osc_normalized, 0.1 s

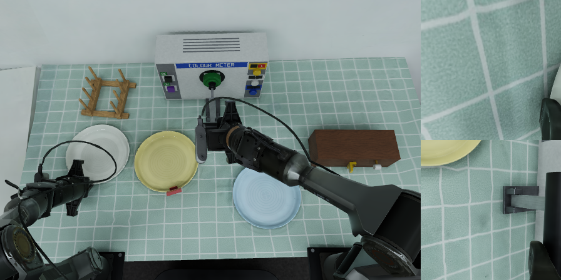R 330 -20 155, 59 25 -77, 79 1 61, 18. L 222 353 21, 39 -7 -92, 90 -16 40, 2. Camera 3 -5 858, 38 2 -92, 0 -100 -2

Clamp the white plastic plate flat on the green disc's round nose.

[0.000, 0.000, 0.000, 0.000, 0.000, 0.000, 1.00, 0.004, -0.002, 0.052, 0.005, -0.002, -0.001, 1.00]
